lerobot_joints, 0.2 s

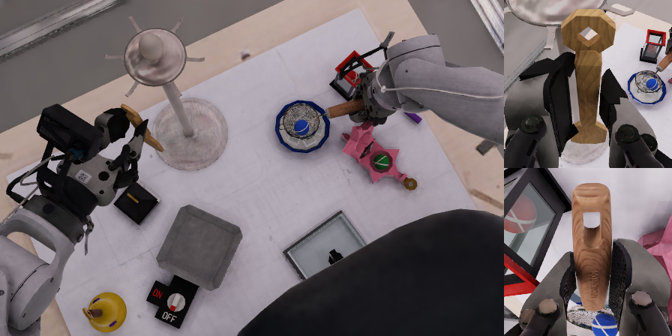R joints -50 -40 32 -79 109 39 -41, 421 -304 64, 20 9 -97, -96 19 -18, 23. L joints 64 -46 -58 -107 40 -23 -20, 464 71 377, 51 -82 -26, -85 -53 2, 14. Camera 195 35 1134, 19 -10 -98, -45 -89 0
{"right_j1.pos": -50.1, "right_j2.pos": -40.5, "right_j3.pos": 31.7, "right_j4.pos": -79.5, "right_j5.pos": 109.2, "right_j6.pos": 39.4, "right_j7.pos": -41.4, "right_grip.pos": 19, "left_j1.pos": 63.9, "left_j2.pos": -46.1, "left_j3.pos": -58.0, "left_j4.pos": -106.9, "left_j5.pos": 40.2, "left_j6.pos": -23.4, "left_j7.pos": -19.9, "left_grip.pos": 11}

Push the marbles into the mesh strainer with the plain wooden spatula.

{"right_j1.pos": -49.3, "right_j2.pos": -40.5, "right_j3.pos": 29.9, "right_j4.pos": -78.8, "right_j5.pos": 109.4, "right_j6.pos": 38.5, "right_j7.pos": -40.7, "right_grip.pos": 7, "left_j1.pos": 63.9, "left_j2.pos": -46.1, "left_j3.pos": -58.0, "left_j4.pos": -106.9, "left_j5.pos": 40.2, "left_j6.pos": -23.4, "left_j7.pos": -19.9, "left_grip.pos": 0}
